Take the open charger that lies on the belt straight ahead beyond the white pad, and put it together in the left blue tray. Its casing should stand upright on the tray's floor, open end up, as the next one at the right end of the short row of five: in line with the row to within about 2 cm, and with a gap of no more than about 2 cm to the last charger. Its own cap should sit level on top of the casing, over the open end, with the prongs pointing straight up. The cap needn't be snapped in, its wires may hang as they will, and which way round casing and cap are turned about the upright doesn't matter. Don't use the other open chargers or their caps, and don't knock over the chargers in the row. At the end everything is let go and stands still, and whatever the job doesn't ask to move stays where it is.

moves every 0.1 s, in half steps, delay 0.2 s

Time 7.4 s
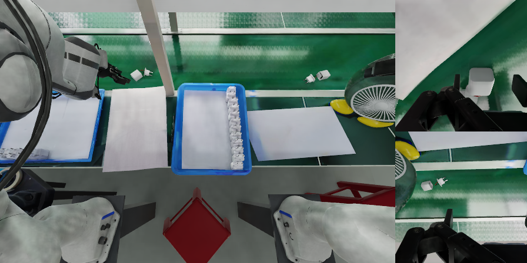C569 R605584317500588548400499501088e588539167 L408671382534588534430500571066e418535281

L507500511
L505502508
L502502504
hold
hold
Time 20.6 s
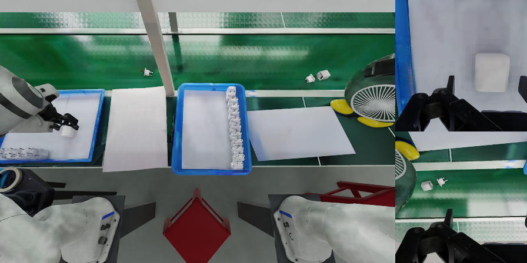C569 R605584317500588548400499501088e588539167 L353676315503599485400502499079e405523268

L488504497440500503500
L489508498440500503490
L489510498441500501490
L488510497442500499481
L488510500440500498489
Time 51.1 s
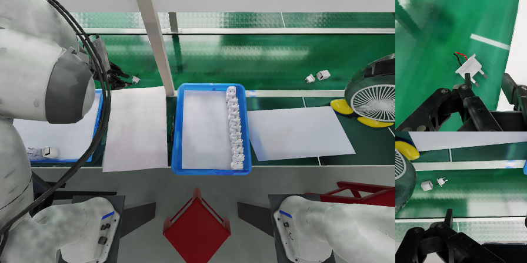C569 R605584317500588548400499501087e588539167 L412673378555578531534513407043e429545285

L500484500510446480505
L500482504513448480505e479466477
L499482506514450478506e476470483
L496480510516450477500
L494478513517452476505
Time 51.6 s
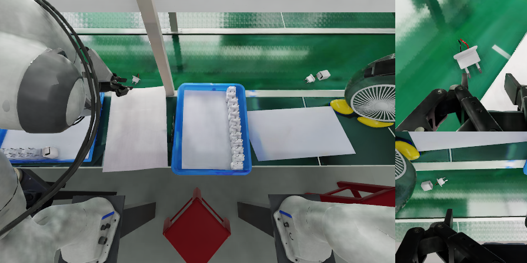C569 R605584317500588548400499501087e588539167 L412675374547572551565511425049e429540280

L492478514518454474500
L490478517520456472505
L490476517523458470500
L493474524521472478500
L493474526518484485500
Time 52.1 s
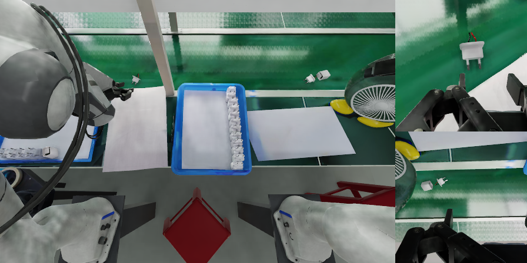C569 R605584317500588548400499501087e588539167 L412675371538562568586504449055e428537278

L493472534514492492500
L494472536513496494500
L496472537512498496500
L497474536512498496500
L497480531510500499500
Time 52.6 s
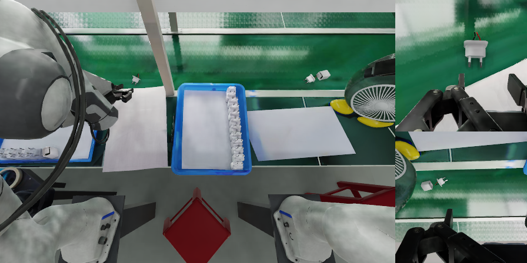C569 R605584317500588548400499501087e588539167 L411675370536557574590499457056e427536278

L497488524507500500500
L499496516
L502502508
L502506501
L501506498
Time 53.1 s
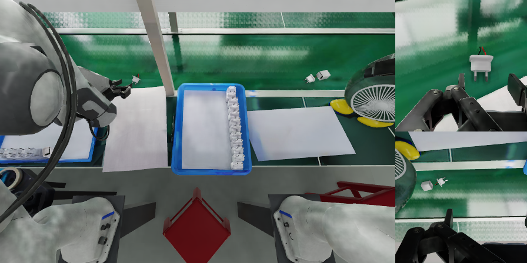C569 R605584317500588548400499501087e588539167 L410671374536552577591500458056e425536278

L499508497
L498506499
L498506499
L498506499
L498506499
L498506499
L498506499
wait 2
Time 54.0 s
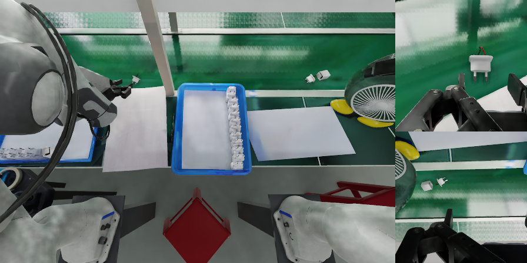C569 R605584317500588548400499501087e588539167 L411671374536553577591500458056e425536278

hold
L502498504
hold
hold
hold
hold
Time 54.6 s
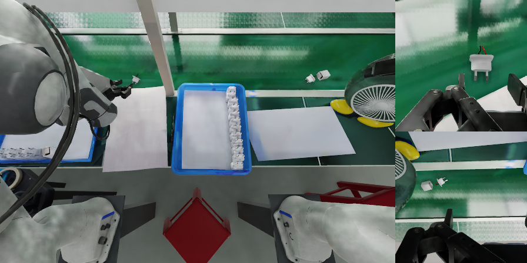C569 R605584317500588548400499501087e588539167 L410672374536553577590500457056e426537279

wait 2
L508512517
L514522530500502500500
L520530540
L518530535
L518532532498502499500
L514528527
L512524526e495522523
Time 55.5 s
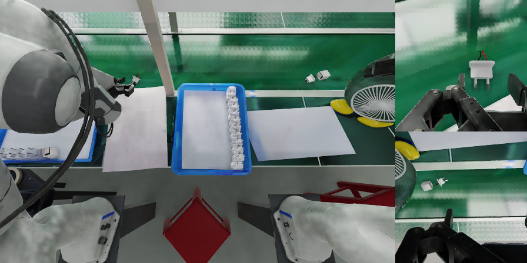C569 R605584317500588548400499501087e588539167 L413674379537552577590501456056e428540281

L510520522498502499500e492518521
L505514519
L498512518
L498512518
L499514516
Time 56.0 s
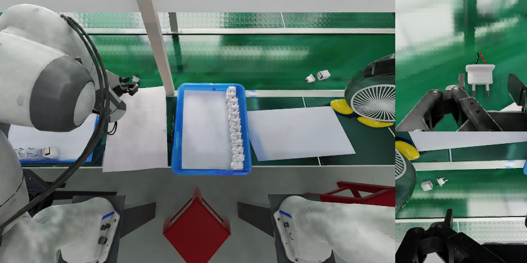C569 R605584317500588548400499501087e588539167 L416678383538553576589502454056e430544284

L501516514
L498512511
L495510509
L493506507
L492504505
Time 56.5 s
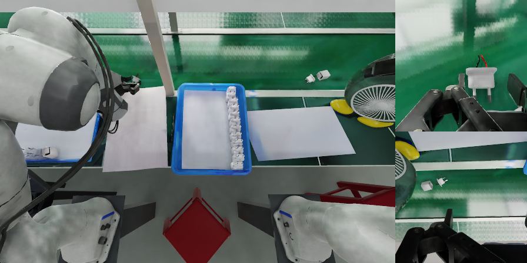C569 R605584317500588548400499501087e588539167 L417679385539553576589502453056e431546285

L492502505
L493502503
L493502503
L496498502
hold
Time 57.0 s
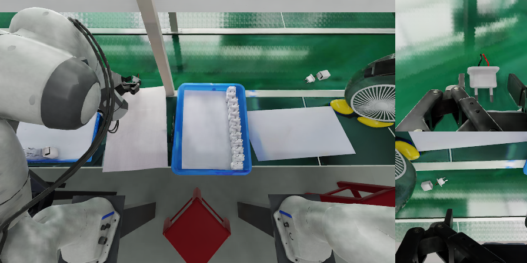C569 R605584317500588548400499501087e588539167 L417680385538553576589501454056e431547286

L501496498
L504496498
L504496498
L502494497
L501494498
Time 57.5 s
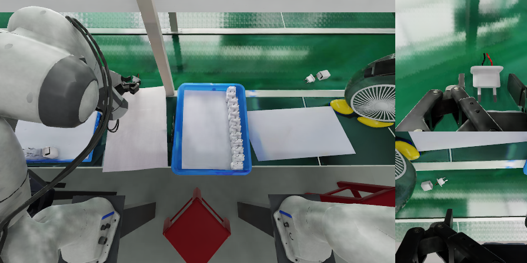C569 R605584317500588548400499501087e588539167 L416681386538553576589501455056e430547286

L501494498
L501496498
L499496497
L500498496
L500500496
L500500496
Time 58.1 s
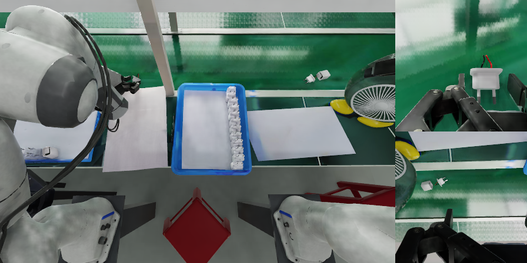C569 R605584317500588548400499501087e588539167 L416680386538553576589501455056e429546286

L500500496
L500500496
L500500496
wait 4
L502500501500500500460
L500500500500500500460
L500500500500500500460
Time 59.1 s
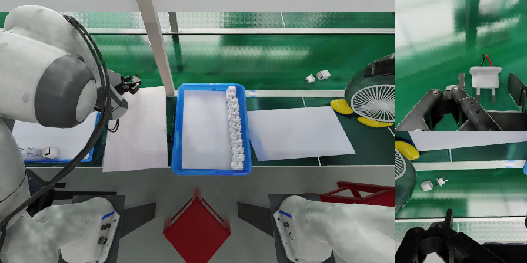C569 R605584317500588548400499501087e588539167 L416680385538553576589500455055e429546286

L500500500500500500460
L500500500500500500466
L500500500500500500473
L500500500500500500473
L500500500500500500473
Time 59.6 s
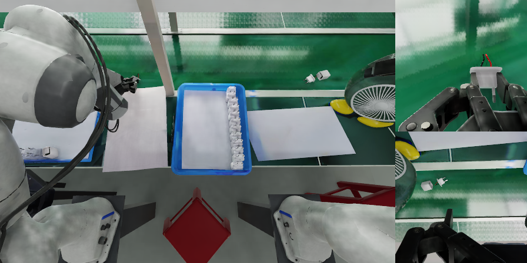C569 R605584317500588548400499501087e588539167 L416680385538553576589500455027e429546286

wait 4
L492468483494502510490
L482434465486502522490
L465426443480504532490
L456424431477504533490
L464444436481504523490
L458464432477504521490
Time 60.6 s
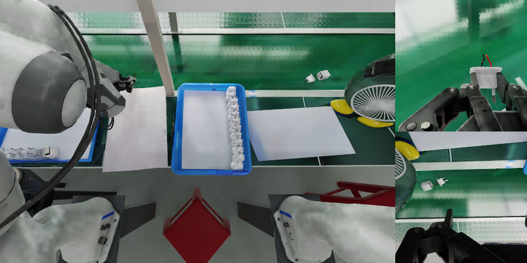C569 R605584317500588548400499501087e588539167 L412675381532563571588509453027e429540281

L450478429475504525490
L454486441477504521490
L452484440476504523490e469466469
L450484436473506525490
L458484446477504521490
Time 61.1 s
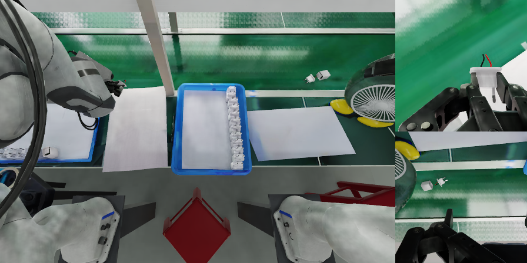C569 R605584317500588548400499501087e588539167 L403669369523577559583516447027e423530272

L457480443477506521490
L453482438475506522490
L458484446477504519490
L456482442477504519490
L452482437475506522490
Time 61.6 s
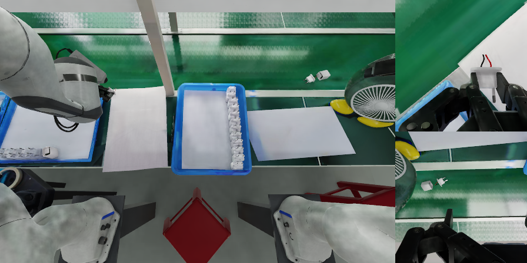C569 R605584317500588548400499501087e588539167 L393667357511589544576520439027e419525267

L459484444477504519490
L457482443478504517490
L473486455485500512490
L466486448481502516490
L473488455484500514490
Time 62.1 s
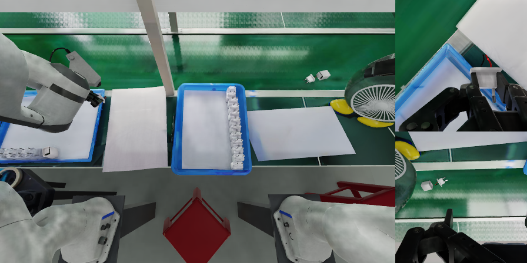C569 R605584317500588548400499501087e588539167 L384665347501596528569520430027e415521261

L463486446478502517490
L455486439472504518490
L457486448475502518490
L445484448474504524490
L435482446471506532490e590524487
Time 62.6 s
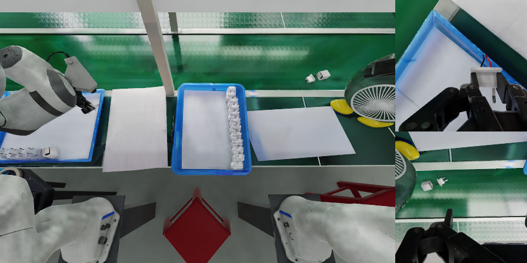C569 R605584317500588548400499501087e588539167 L378664336493599515563516424027e416519255

L438480455474504531490e590528492
L433476452474504535490
L429474447474506538490
L437474457478504536490
L434472450478506540490
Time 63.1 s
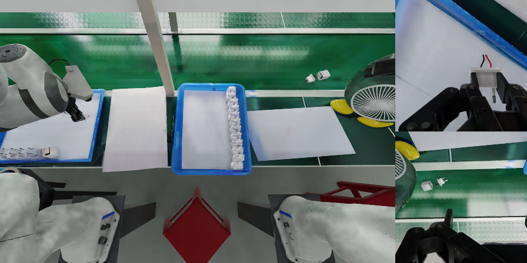C569 R605584317500588548400499501087e588539167 L370663324483599499556509418027e424520252

L433472445475508544490
L442472457481506538490
L439470451481508542490
L438470445481510547490
L435470434476512554490
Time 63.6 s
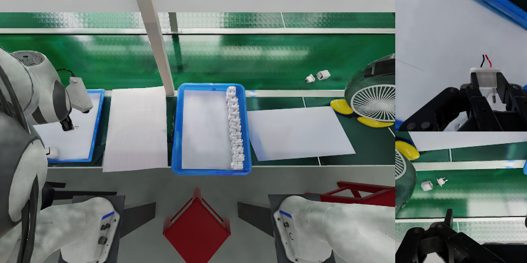C569 R605584317500588548400499501087e588539167 L362663313466593486548505412027e437526251

L434470429476512558490
L445470452484508549490
L446468458485508547490
L449468464487506544490
L453472466488506539490
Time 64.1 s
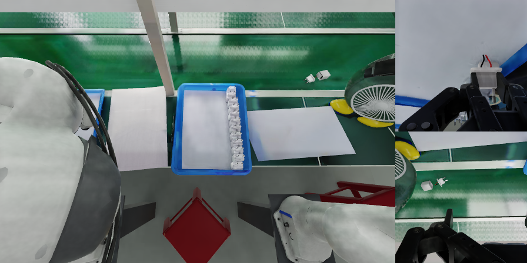C569 R605584317500588548400499501087e588539167 L354662299445581478538501408027e451535248

L463474477493504534490
L464478485497502528490e557568488
L466482493500500523490e548560494
L469484497502500520490
L471486501503500518490
